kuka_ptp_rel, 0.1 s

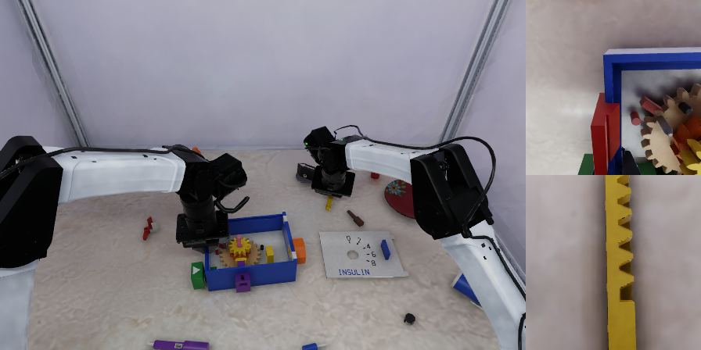R joints 27 147 123 -44 22 42, 537 -183 14, 48 -16 -87, -32 -95 0, 13. L joints -45 116 89 -58 -6 -52, 302 132 67, 13 1 -99, 13 -99 0, 8. Camera -169 10 665, 77 0 -64, 0 -100 0

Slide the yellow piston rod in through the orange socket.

R: PTP_REL {A1 0.02, A2 -0.58, A3 2.38, A4 -2.61, A5 0.01, A6 -0.01}
R: GRIP(8.7)
L: GRIP(4.3)
